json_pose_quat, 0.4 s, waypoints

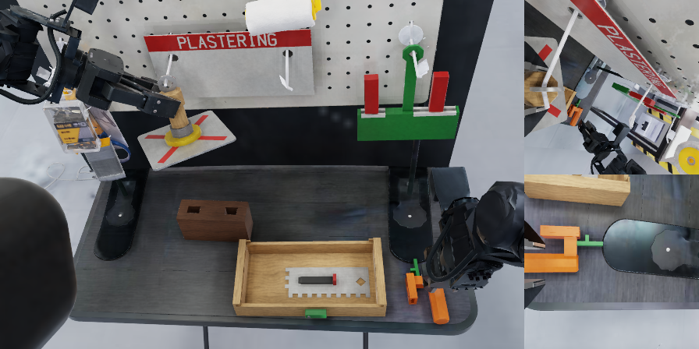R 442 -364 76, 24 1 -97, 5 -100 0, 29. L 565 42 375, 10 -80 -59, -88 -34 32, 32. Camera 9 -202 883, 63 14 -76, 8 -99 -12
{"right": {"position": [0.442, -0.364, 0.076], "rotation": [0.003, -0.992, -0.027, -0.123], "gripper": 0.029}, "left": {"position": [0.565, 0.042, 0.375], "rotation": [0.363, 0.772, -0.445, 0.273], "gripper": 0.032}}

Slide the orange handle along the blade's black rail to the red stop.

{"right": {"position": [0.442, -0.362, 0.052], "rotation": [0.003, -0.992, -0.027, -0.122], "gripper": 0.030}, "left": {"position": [0.574, 0.046, 0.372], "rotation": [0.335, 0.749, -0.493, 0.288], "gripper": 0.018}}
